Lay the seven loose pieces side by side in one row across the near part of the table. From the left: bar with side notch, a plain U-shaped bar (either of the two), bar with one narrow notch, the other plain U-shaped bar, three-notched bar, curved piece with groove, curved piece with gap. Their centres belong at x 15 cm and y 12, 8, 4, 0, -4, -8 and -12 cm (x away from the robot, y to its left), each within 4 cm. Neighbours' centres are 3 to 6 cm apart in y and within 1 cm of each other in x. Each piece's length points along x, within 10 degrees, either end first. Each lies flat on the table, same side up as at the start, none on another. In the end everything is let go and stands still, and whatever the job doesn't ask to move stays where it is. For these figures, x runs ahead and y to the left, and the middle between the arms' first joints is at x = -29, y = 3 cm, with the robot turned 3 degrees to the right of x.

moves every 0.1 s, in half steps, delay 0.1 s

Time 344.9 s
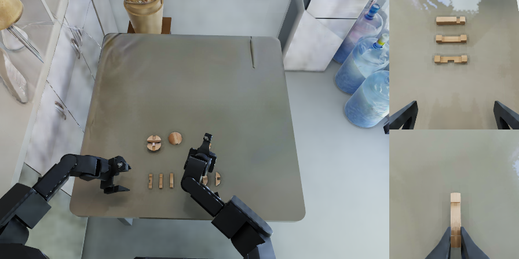C563 R512778361523576561594499467010e553750286 L441776334564577502503500400081e367711280

R456510446498484501500
R455504441500484503500
R443508425498480504500
R455512438497486502500
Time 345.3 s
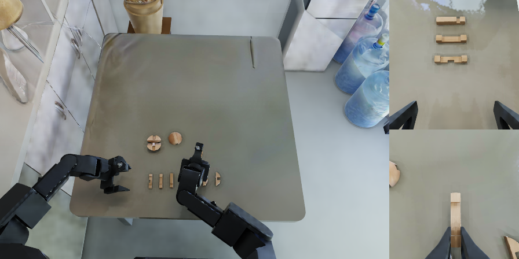C563 R504778352517575563597498476010e553752283 L441776334564577502503500400081e367711280

R456512443498484504500
R455514441500482503500
R451518432497480502500
R465518448495486504500
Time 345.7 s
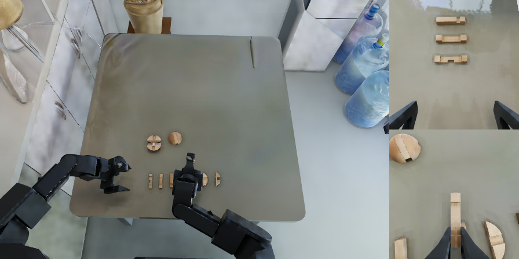C563 R497780343511575565599499486010e553754280 L441776334564577502503500400081e367711280

R474516462498486504500e498522468
R476522465498484501500e502522466
R478532459494486505500
R483524468495488504500
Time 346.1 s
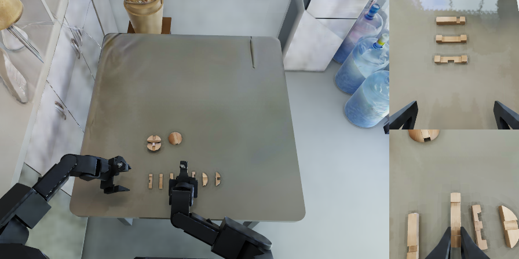C563 R492783338504575565600498496010e553757276 L441776334564577502503500400081e367711280

R490518477497492502500
R491520482497494502500
R494524482497494502500
R497528482497494502500
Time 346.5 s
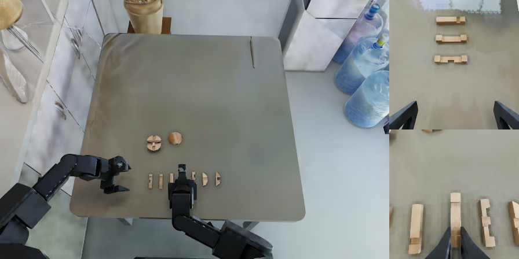C563 R490785336500575566600499502010e554758274 L441776334564577502503500400081e367711280

R501522484
R501520484
R497520487
R498520484
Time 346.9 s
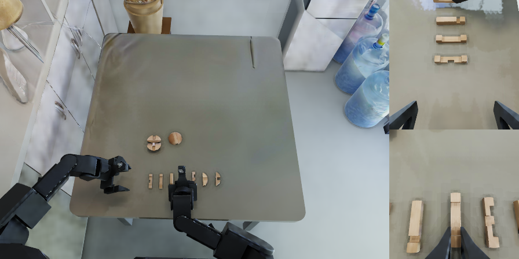C563 R490787336499575567600499503010e554759272 L441776334564577502503500400081e367711280

R498518484494500502500
R497514487
R497512487
R497512487
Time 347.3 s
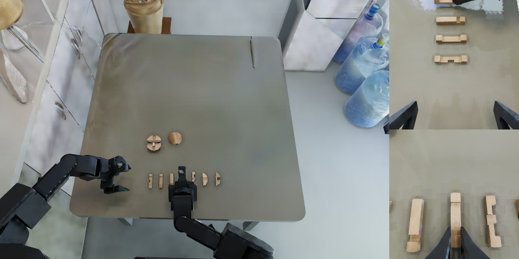C563 R490788336498575566600500504010e554759271 L441776334564577502503500400081e367711280

R497512487
R499510488
R498506494
hold
hold
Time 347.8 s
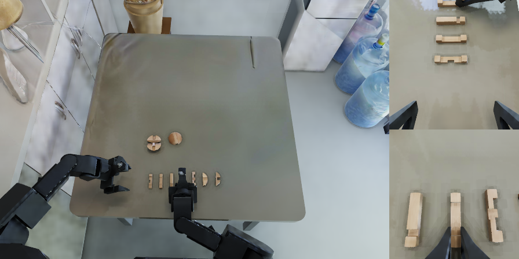C563 R490789334498576565600500503010e554760271 L441776334564577502503500400081e367711280

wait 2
R499500498500500500526
R499500498500500500526
R500500500500500500519
hold
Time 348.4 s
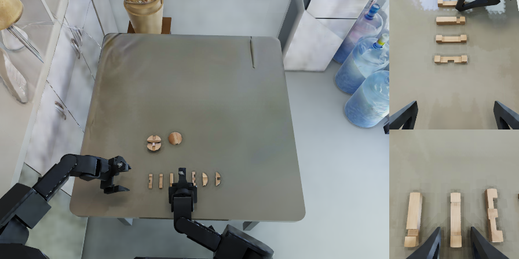C563 R490789334498576565600500503033e554760270 L441776334564577502503500400081e367711280

hold
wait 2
R502474503
R506450508
R515416486
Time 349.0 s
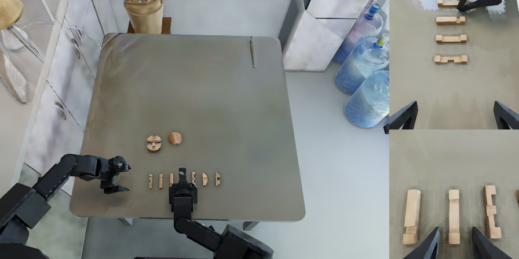C563 R491789333499578562600499502035e555760271 L441776334564577502503500400081e367711280

R526384465510498500500
R513418470510494503500
R495460494508494504500
R495484504
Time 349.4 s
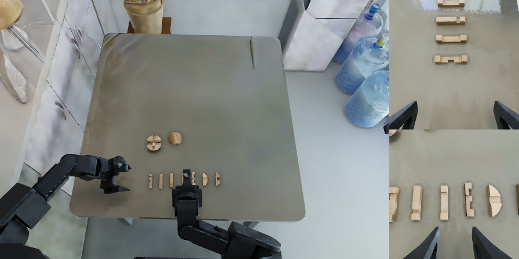C563 R495775327499577563600499502035e560756275 L441776334564577502503500400081e367711280

R498486507
R498486507
R496486508
R499490508
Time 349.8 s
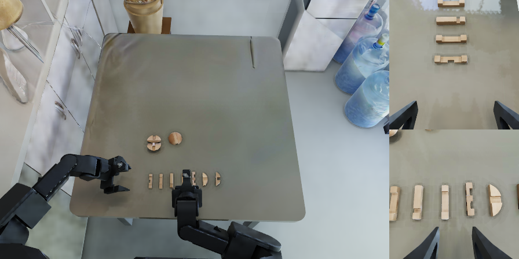C563 R494775328499577564600499502035e560756275 L441776334564577502503500400081e367711280

R499492506
hold
hold
hold
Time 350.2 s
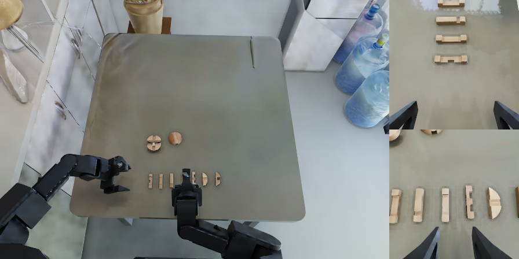C563 R494774328499577564600499502035e560756276 L441776334564577502503500400081e367711280

hold
hold
hold
hold
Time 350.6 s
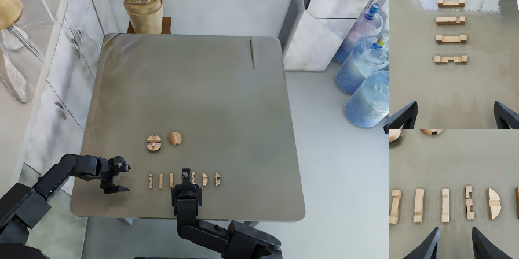C563 R494774328499576564600499502035e560755276 L441776334564577502503500400081e367711280

hold
hold
hold
hold
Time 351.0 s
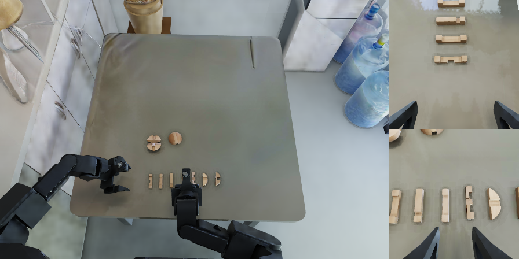C563 R494774328499576564600499502035e560755276 L441776334564577502503500400081e367711280

hold
hold
hold
hold
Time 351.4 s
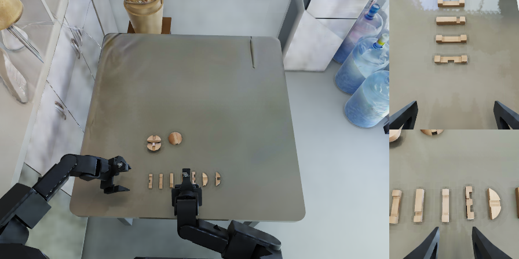C563 R494774328499576565600499502035e560755276 L441776334564577502503500400081e367711280

done
